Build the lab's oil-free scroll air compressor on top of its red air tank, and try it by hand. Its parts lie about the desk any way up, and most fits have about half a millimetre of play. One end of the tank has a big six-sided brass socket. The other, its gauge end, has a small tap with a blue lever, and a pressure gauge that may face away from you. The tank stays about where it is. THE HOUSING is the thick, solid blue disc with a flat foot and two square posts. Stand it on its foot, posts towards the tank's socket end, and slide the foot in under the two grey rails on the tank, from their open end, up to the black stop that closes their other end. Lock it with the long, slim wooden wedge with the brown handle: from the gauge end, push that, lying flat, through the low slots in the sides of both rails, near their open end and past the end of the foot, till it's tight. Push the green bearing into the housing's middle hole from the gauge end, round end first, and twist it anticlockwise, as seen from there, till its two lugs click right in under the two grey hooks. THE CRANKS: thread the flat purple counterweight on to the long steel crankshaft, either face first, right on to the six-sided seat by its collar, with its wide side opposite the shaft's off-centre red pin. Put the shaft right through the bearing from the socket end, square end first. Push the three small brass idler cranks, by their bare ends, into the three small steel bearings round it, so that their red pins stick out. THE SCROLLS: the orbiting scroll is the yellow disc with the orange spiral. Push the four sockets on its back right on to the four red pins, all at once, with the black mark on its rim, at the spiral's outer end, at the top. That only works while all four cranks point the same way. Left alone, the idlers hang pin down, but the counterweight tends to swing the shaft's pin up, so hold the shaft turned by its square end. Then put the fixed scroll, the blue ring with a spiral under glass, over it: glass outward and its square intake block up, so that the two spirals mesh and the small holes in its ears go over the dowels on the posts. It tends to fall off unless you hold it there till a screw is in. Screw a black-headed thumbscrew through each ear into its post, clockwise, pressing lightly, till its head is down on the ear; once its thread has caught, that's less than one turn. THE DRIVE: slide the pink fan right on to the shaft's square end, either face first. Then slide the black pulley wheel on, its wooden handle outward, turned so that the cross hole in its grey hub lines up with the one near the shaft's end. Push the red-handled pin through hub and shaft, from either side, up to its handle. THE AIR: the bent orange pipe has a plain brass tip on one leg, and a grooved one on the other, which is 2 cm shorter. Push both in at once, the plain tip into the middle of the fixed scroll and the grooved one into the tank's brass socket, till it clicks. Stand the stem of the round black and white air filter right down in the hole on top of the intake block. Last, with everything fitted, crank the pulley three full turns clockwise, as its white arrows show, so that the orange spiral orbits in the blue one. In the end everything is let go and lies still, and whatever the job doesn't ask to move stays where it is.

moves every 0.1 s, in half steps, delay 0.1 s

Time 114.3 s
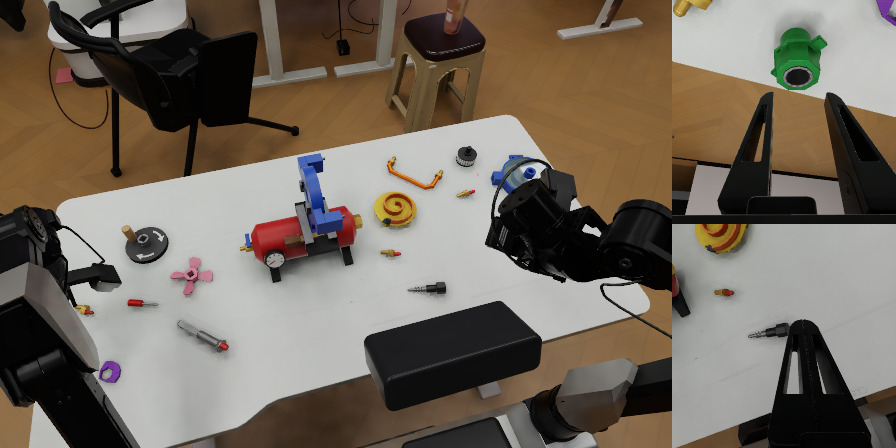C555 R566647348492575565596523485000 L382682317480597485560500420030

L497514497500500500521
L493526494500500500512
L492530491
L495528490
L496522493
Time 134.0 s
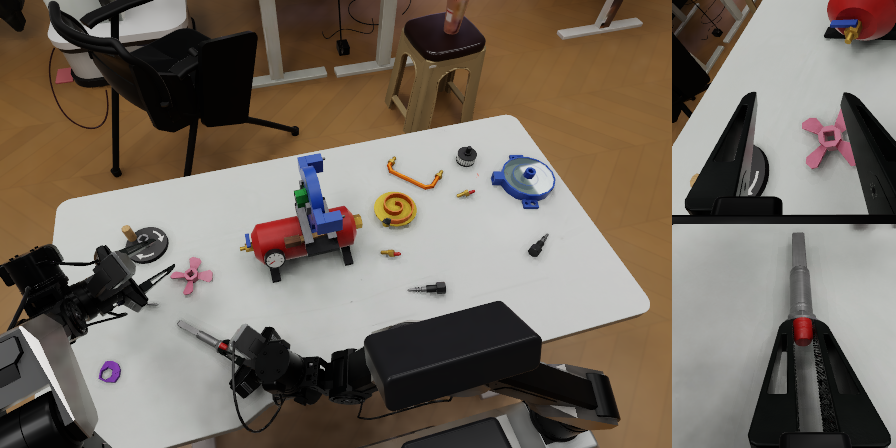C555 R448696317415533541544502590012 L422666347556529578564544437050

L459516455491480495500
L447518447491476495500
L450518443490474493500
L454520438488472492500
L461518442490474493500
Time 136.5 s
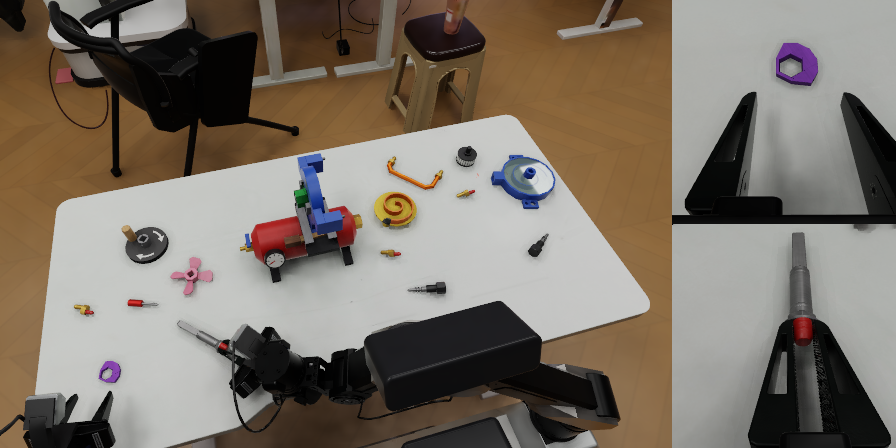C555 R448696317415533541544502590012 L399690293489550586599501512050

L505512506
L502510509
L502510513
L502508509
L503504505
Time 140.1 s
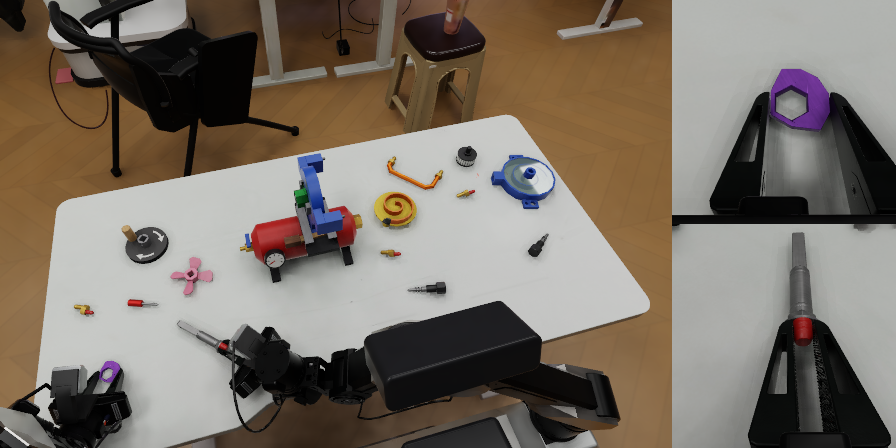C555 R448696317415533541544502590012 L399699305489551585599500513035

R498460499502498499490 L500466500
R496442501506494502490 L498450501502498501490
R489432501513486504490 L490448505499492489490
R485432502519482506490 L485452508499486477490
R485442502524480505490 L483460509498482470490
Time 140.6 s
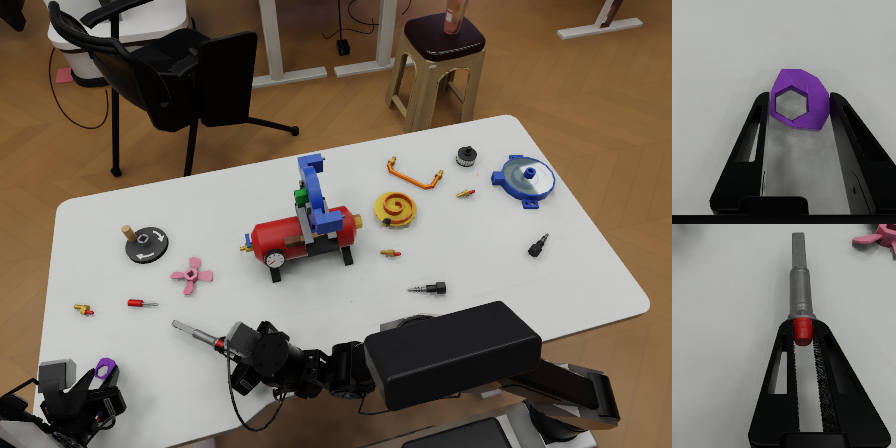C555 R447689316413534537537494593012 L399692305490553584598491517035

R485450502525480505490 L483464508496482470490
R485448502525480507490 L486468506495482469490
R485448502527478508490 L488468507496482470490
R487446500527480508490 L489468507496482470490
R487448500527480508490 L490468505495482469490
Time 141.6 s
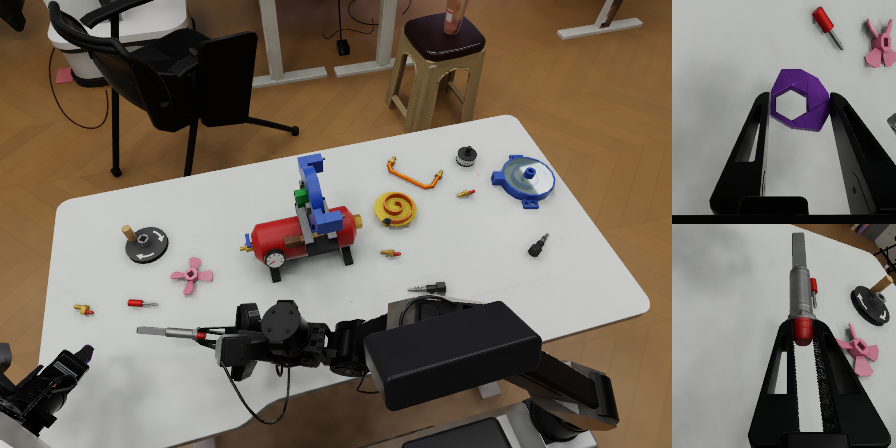C555 R442676315403520515503450587012 L396679306497566575565444551035

R495452503530484513490 L502464499492480471490
R497450503531486515490 L503462497492478471490
R498450501531486515490 L505462497492478471490
R500452500530486513490 L509462497490480472490
R500454500530486513490 L512462495490480472490
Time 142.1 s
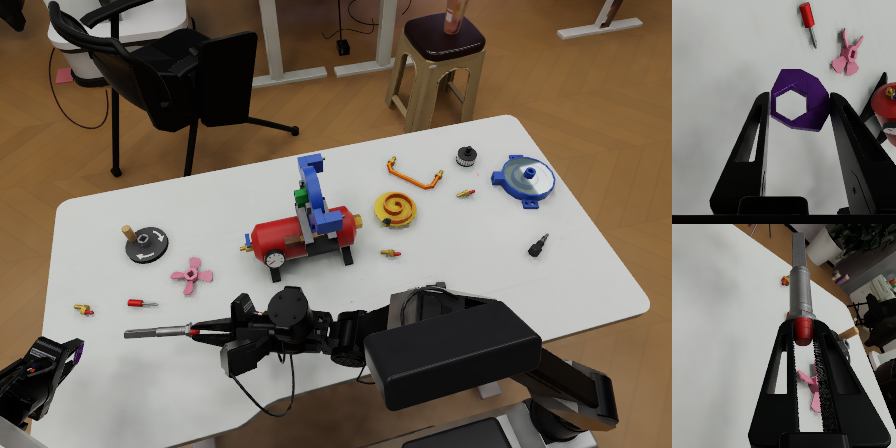C555 R442670314401512503493427568012 L398670305503572569533434568035

R500452500531486515490 L514462494490478472490
R502450501532488518490 L515462492490478472490
R504452501532488518490 L519462493490478472490
R504454501530488517490 L519462493490478472490
R506456502531490515490 L524462490489478474490
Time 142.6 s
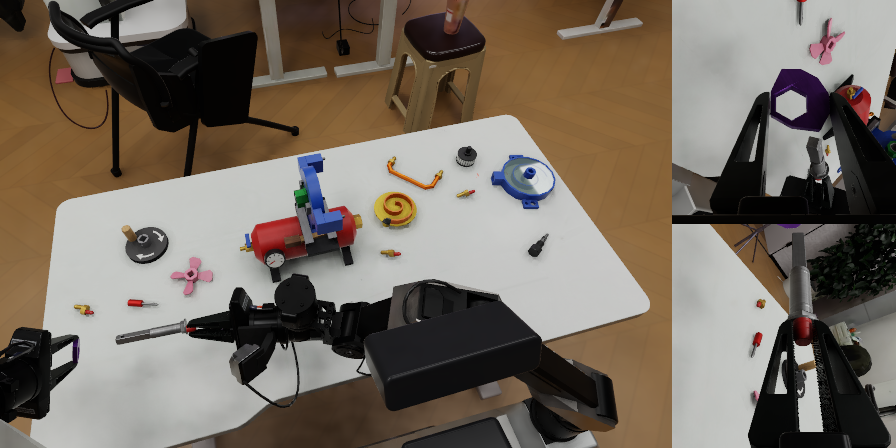C555 R442664313400504493493412547012 L402662303509577563504436577035

R506456502532490518490 L526462491487478473490
R506454500532490520490 L530462490487478473490
R506456502528492517490 L532462491487478475490
R504466501517496511490 L521474494492488485490
R504468501513496512490 L520480497497492491490
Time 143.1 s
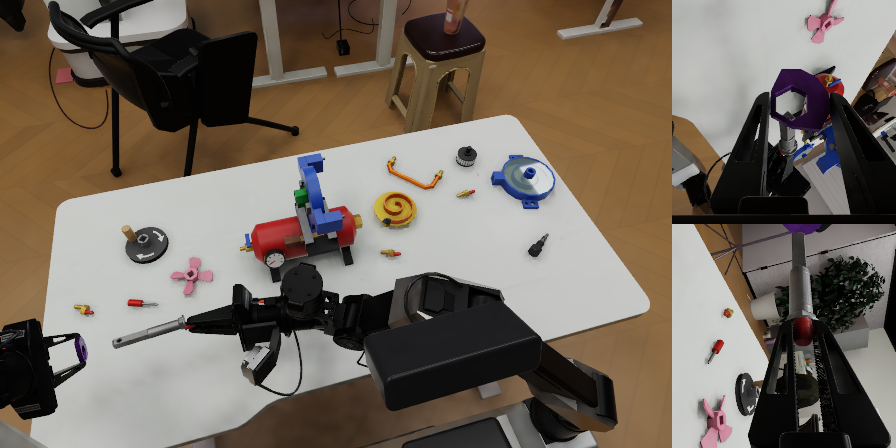C555 R443660313401499485498403524012 L409654301517581556474449582035

R504468499515496513490 L523482499495490490490
R504470501515496513490 L526482497493490489490
R503474503510498509490 L522488502497496495490
R503476503506500508490 L517494505
R502478501506500508490 L517498507
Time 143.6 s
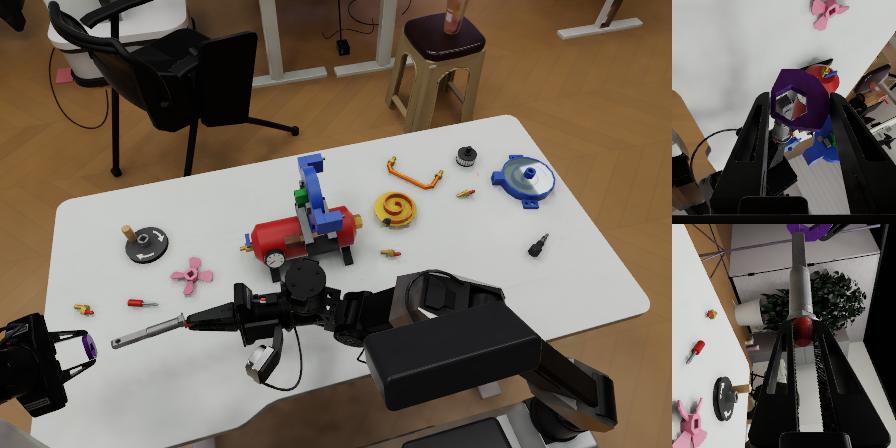C555 R444657312402496482501401514012 L414651301520582554464455582035

R502476501506498508490 L515500506
R504476501506498508490 L515500506
R504478501506500508490 L515498506
R502482501505500506490 L510498503
R502486499 L504498501
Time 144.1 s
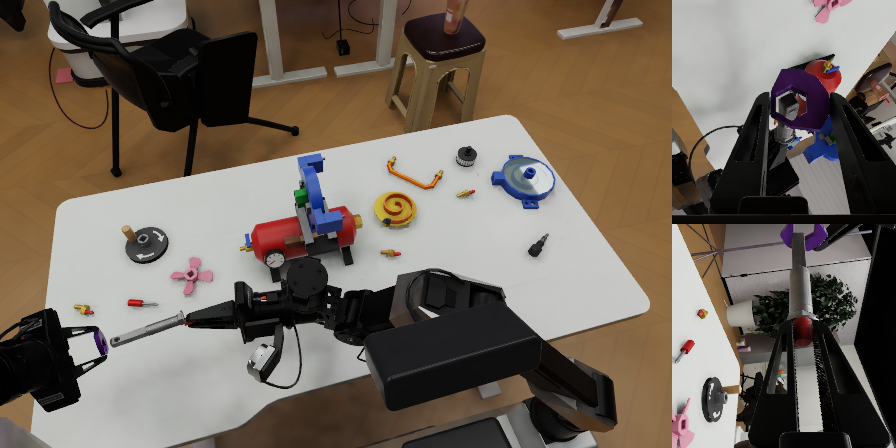C555 R444656313402494481504401511012 L417651302520582554464455582035

R501488498
R501488498
R500490500
R500492500
R500496500
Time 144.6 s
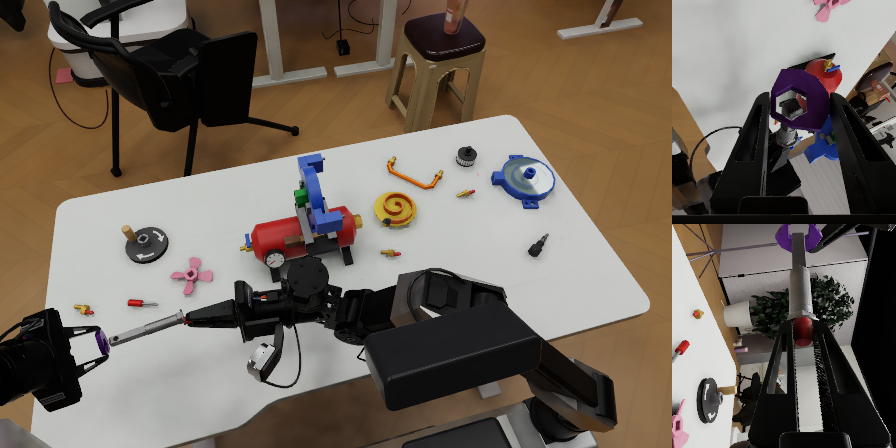C555 R444655312402493481505401510012 L417651302520582554465455582035

hold
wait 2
L503500503
L505500506498504499490
L503500505
hold
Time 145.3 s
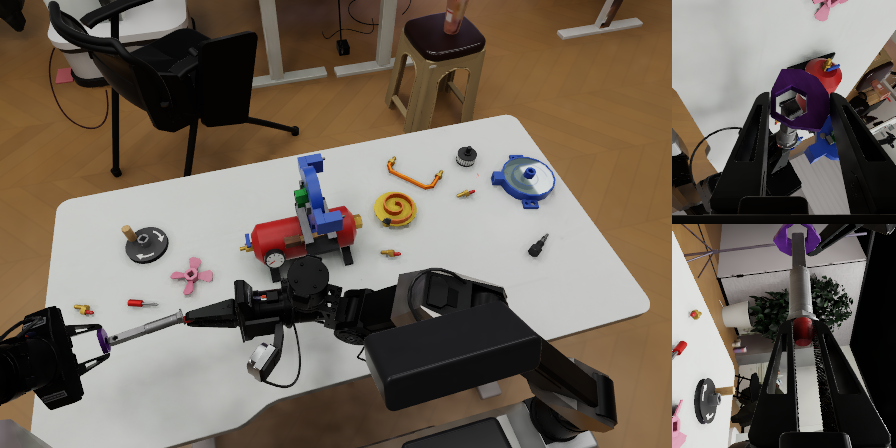C555 R444654312402493480505401510012 L418651303519582554465454582035

hold
hold
hold
L502502501
L504502501
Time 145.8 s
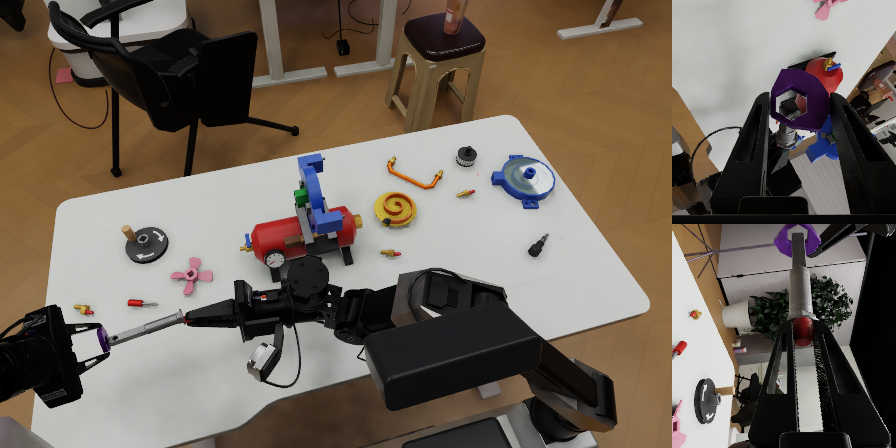C555 R444654312402493480505401510012 L418651303520582554466455582035

L506502502
L508500502
L510502503
L513500506
L513500506
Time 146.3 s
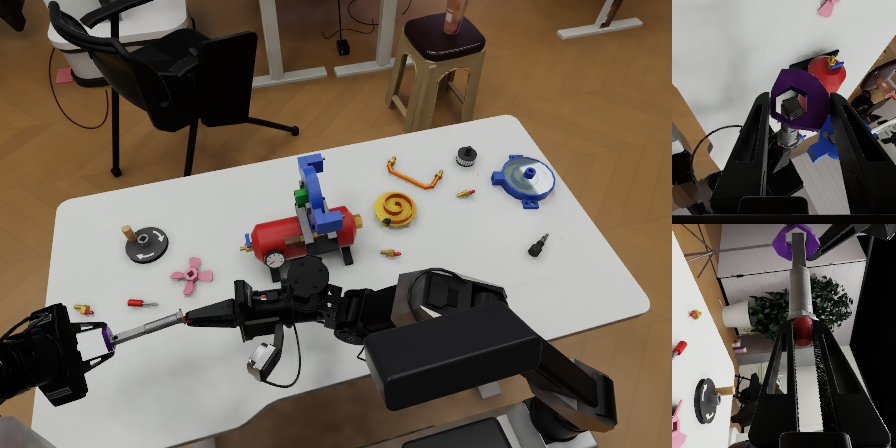C555 R444654312402493480505401510012 L419651304521582553466455583035

L513500506
L513500506
L511500505
L513500506
L513500506
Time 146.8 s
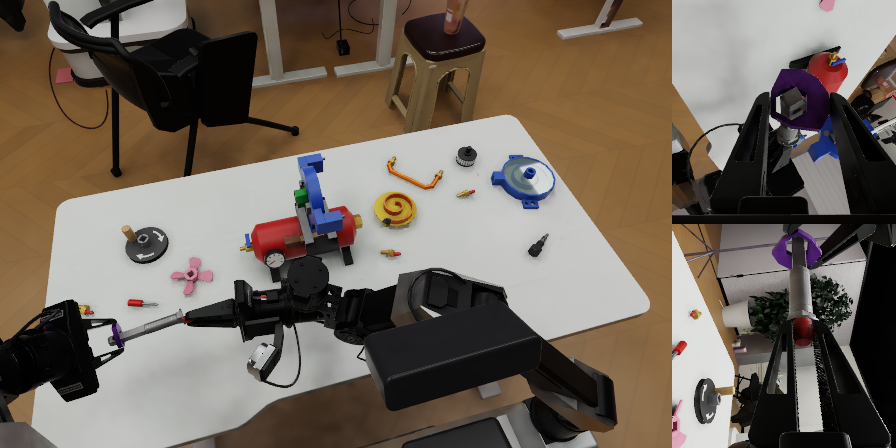C555 R444654312402493480505401510012 L422651305521582553466455583035

L513500504
L511500505
L513500506
L511500505
L513500504
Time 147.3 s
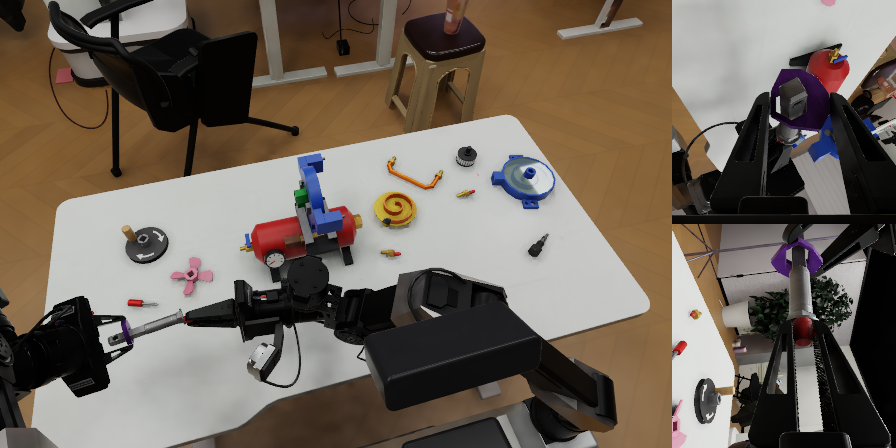C555 R444654312402493480505401510012 L425652306521582553466456583035

L513500506
L513500506
L513500506
L513500506
L511500505
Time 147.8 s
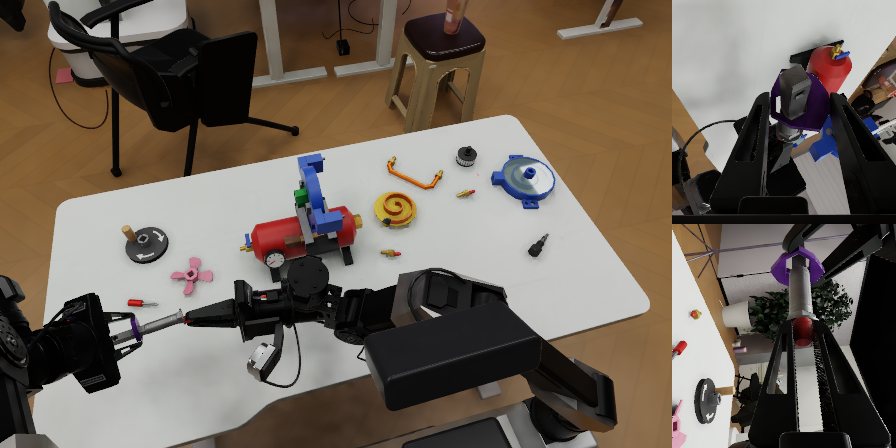C555 R444654312402493480505401510012 L428652308521582553466456583035

L511500505
L513500506
L513500506
L513500506
L513500506
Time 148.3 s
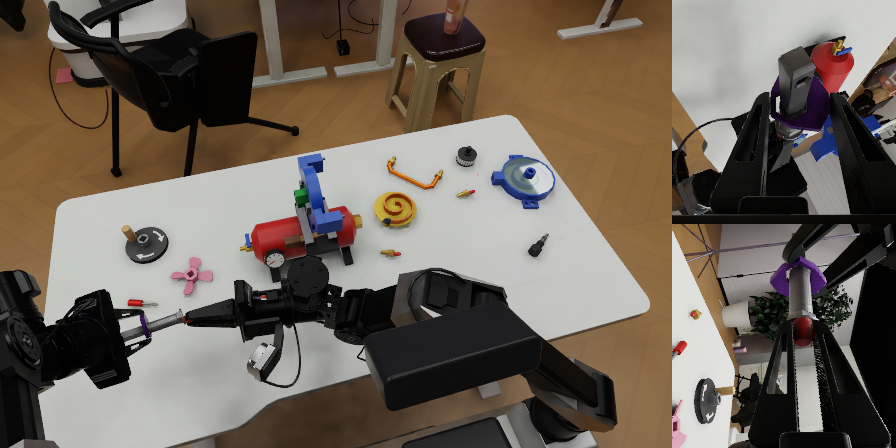C555 R444654312402493480505401510012 L430652309521583553466456583035

L513500504
L513500504
L513500506
L511500505
L513500506
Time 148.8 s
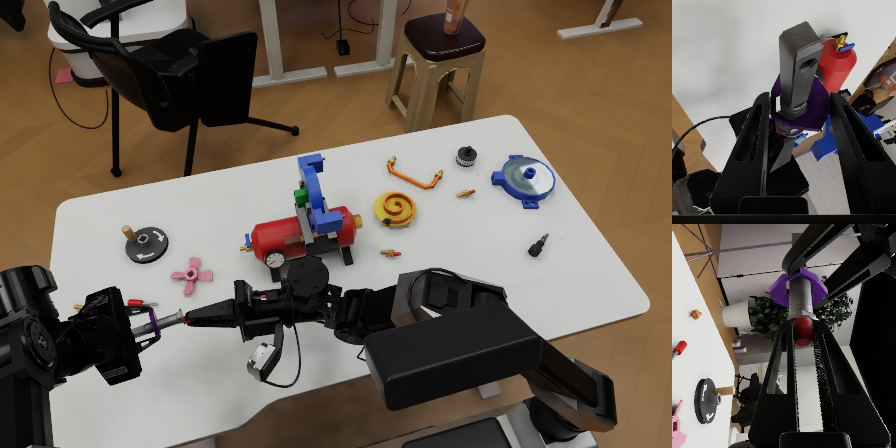C555 R444654312402493480505401510012 L433653311521583552466456583035

L513500506
L513500506
L511500505
L513500506
L513498506
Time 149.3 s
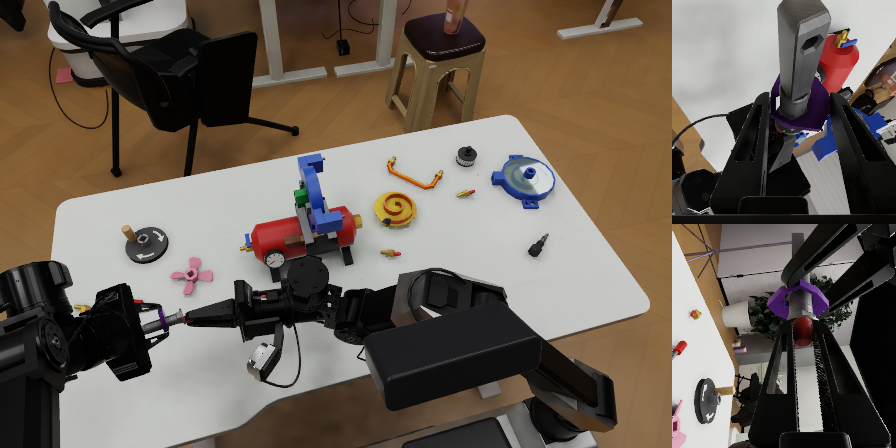C555 R444654312402493480505401510012 L436653312520583552466456583035

L513500506
L513500506
L511500505
L513500506
L513500506
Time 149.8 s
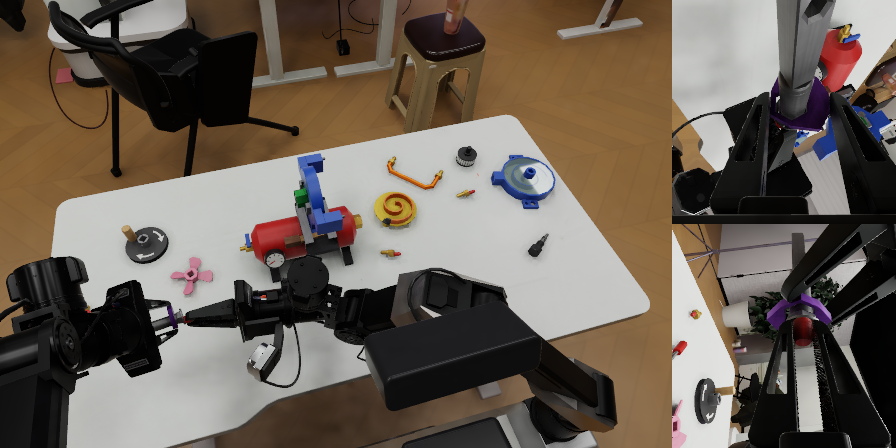C555 R444654312402493480505401510012 L439654314520583552466456583035

L513498504
L510498503
L508500502
L506500502
L506500502
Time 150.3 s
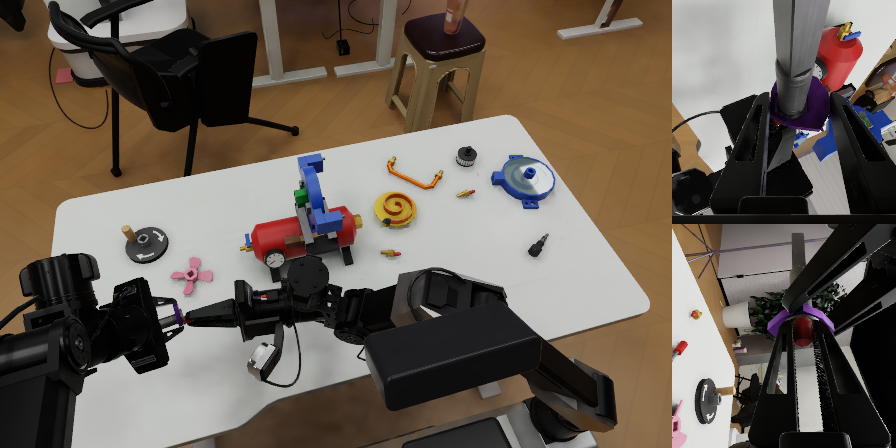C555 R444654313402493480505401510012 L440654314520583552466455583035

L508500500
L510500501
L510500501502500499490
L512500502
L500500500500500500490
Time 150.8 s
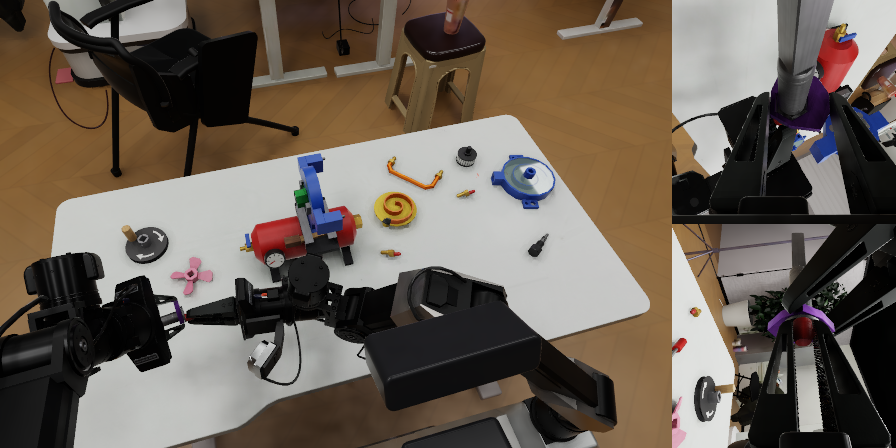C555 R444654314402493481505401510012 L441654315517582554466454582035

R501498496
R501498496
hold
hold
L502500501500500500514
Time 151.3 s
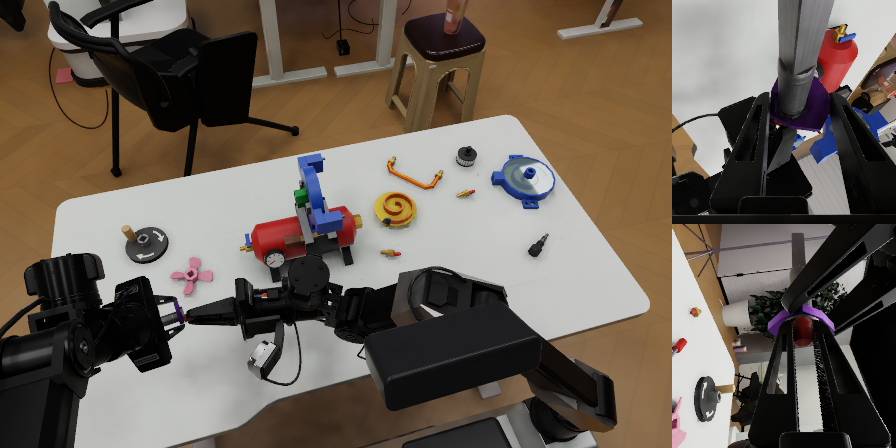C555 R444654313402493481505401510012 L441654315518582554466454582035

L502500501500500500512
L500500500500500500510
hold
R501502504
R501502504
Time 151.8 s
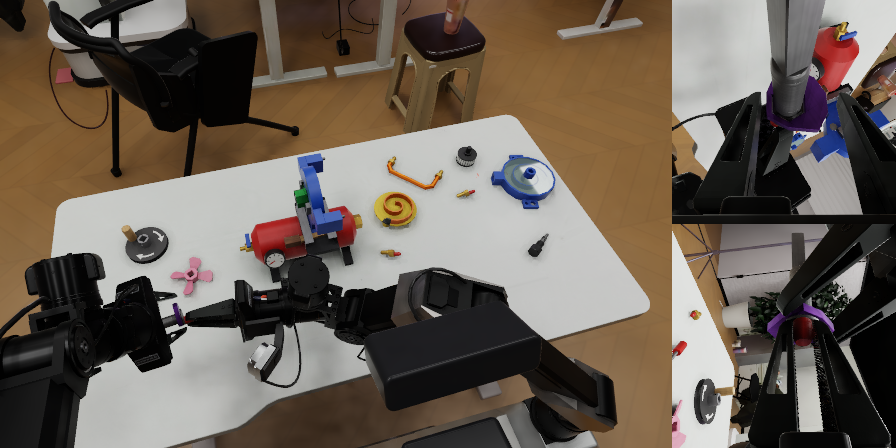C555 R444654312402493480505401510012 L441653315518582554466454582045

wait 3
R498512506497500495490 L500498500
R497524512496502493490 L501496498
R494522540497508491490 L499496498
R493514565496514493490 L499496496
R497486580500518500490 L499496498
R502466578503516505490 L499496498
R504458572505514506490 L499496498
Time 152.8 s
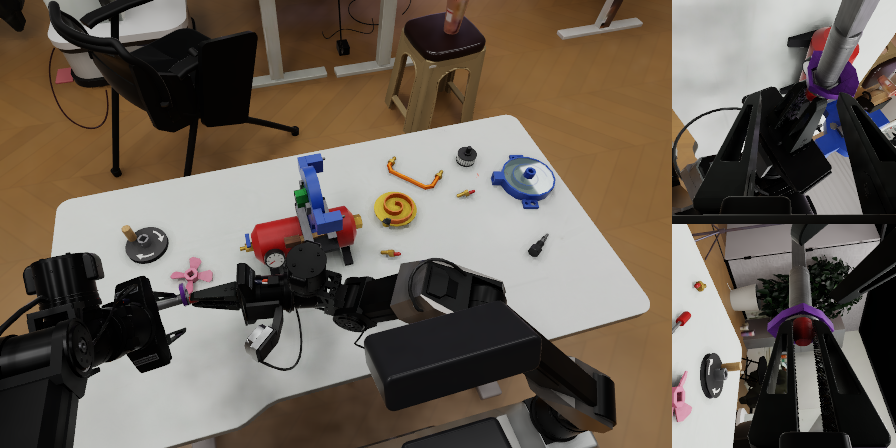C555 R443655325401496489503401511012 L441653315518583553466454582045

R503472545503510503490 L499496498
R505466545505510506490 L499496498
R510460551506510508490 L499496498
R511448560505512510490 L499496498
R510464549505510506490
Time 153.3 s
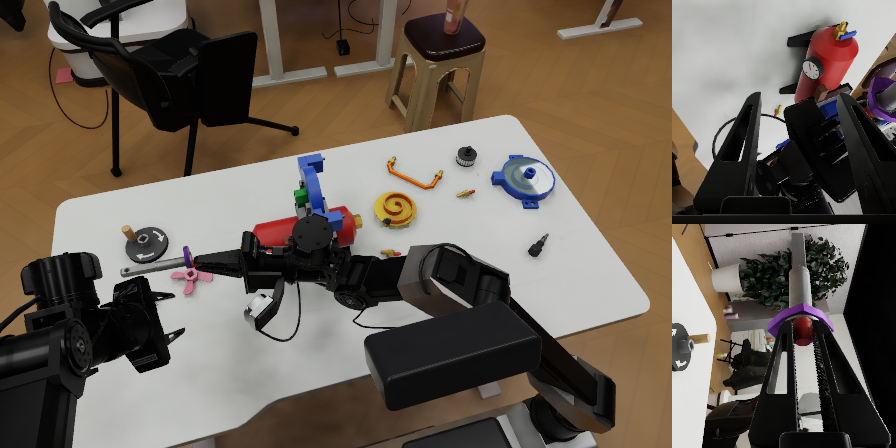C555 R445646337400491497509401507012 L441652314518583553466454582045

R512462545505510506490 L499498498
R515458548505510506490 L499496496
R519448556506510508490 L499496496
R516460544506508508490
R518462545507508506490 L501496498
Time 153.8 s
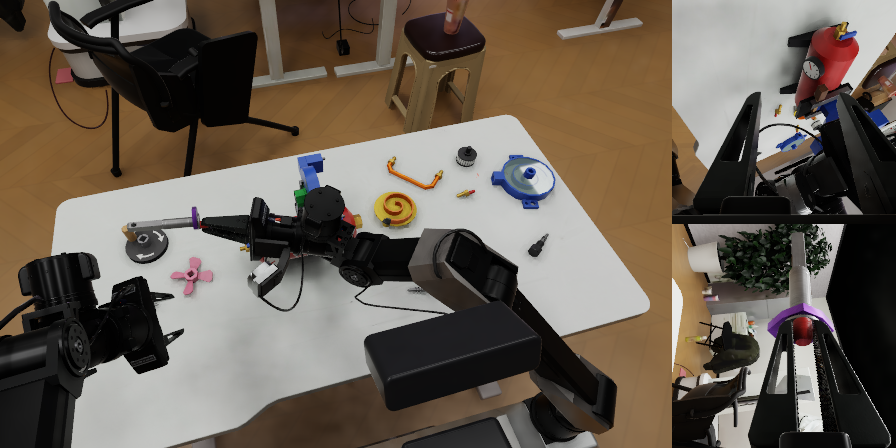C555 R448638347401486504514401502012 L440652314518583553466455582045

R521460548507510506490 L499494498
R526448554508510509490 L499494496
R519460541505508506490 L499496498
R522460540505508506490 L499496498
R527460543507508506490 L499494496
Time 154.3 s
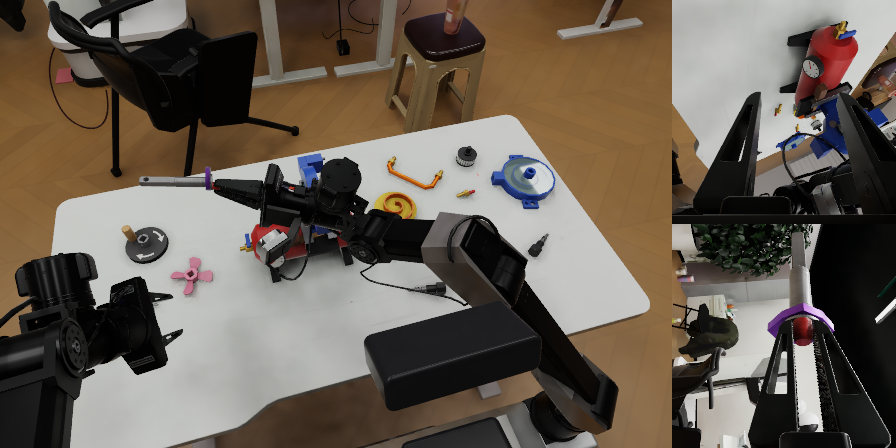C555 R453628358402481510519402496012 L440651314518583553466455582045

R533450550508510507490 L499492496
R525462541505508506490 L499494498
R527462537505506506490 L499494498
R530460540507508504490 L499494496
R538452549508510507490 L499492496
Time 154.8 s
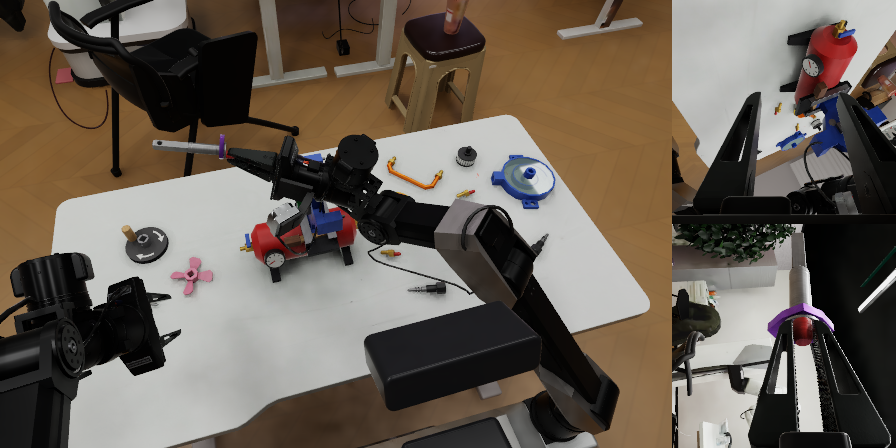C555 R458620365404476514522403490012 L440650313518583553466455582045

R530462538505508506490 L499494498
R533464537505506504490 L499494498
R537464538508506502490 L499494496
R543452544509508505490 L499494496
R535462536505508506490 L499496496
